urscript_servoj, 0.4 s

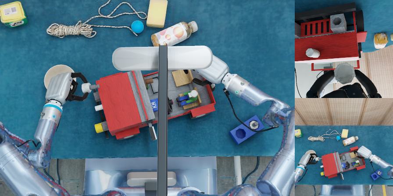R joints 51 -80 -3 -62 -104 63 27, 428 -133 149, -30 62 -72, 63 70 34, 28, tips -31 99 111, -51 120 134, -53 87 95, -55 85 65, -70 83 53. L joints -50 -71 16 -113 44 82 -10, 380 221 164, 12 -86 -49, 99 11 6, 30, tips 21 99 116, 44 120 138, 38 76 82, 48 75 63, 62 70 51. Camera 49 14 1346, 25 0 -97, 0 -100 0
servoj([0.8830, -1.4003, -0.0553, -1.0886, -1.8146, 1.1063, 0.4691]) # right
rq_move(180) # right
set_thumb([-0.031, 0.099, 0.111]) # right
set_index([-0.051, 0.120, 0.134]) # right
set_middle([-0.053, 0.087, 0.095]) # right
set_ring([-0.055, 0.085, 0.065]) # right
set_little([-0.070, 0.083, 0.053]) # right
servoj([-0.8794, -1.2337, 0.2758, -1.9792, 0.7756, 1.4297, -0.1817]) # left
rq_move(174) # left
set_thumb([0.021, 0.099, 0.116]) # left
set_index([0.044, 0.120, 0.138]) # left
set_middle([0.038, 0.076, 0.082]) # left
set_ring([0.048, 0.075, 0.063]) # left
set_little([0.062, 0.070, 0.051]) # left

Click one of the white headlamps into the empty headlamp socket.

servoj([0.9128, -1.4195, -0.0830, -1.0019, -1.8860, 1.1405, 0.4341]) # right
rq_move(163) # right
set_thumb([-0.030, 0.099, 0.110]) # right
servoj([-0.7541, -1.3372, 0.2946, -1.8714, 0.8043, 1.4778, -0.2324]) # left
rq_move(255) # left
set_thumb([0.022, 0.099, 0.117]) # left
